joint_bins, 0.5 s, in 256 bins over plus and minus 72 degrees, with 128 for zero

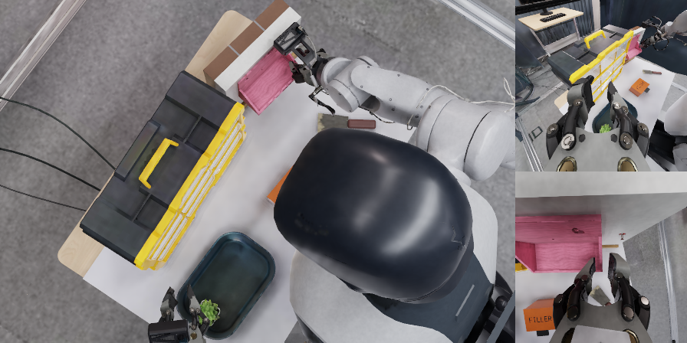R joints -111 -61 93 -122 -65 27 50, 350 -350 159, 63 -15 -76, -23 -97 0, 23. L joints 131 -69 -121 -133 53 -57 -13, 267 222 364, 62 -74 -24, -77 -64 -1, 22. Camera 163 116 1601, 8 -13 -99, -85 -53 0

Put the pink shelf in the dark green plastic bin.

131 127 127 131 128 128 128 0 128 128 128 128 128 128 128 47
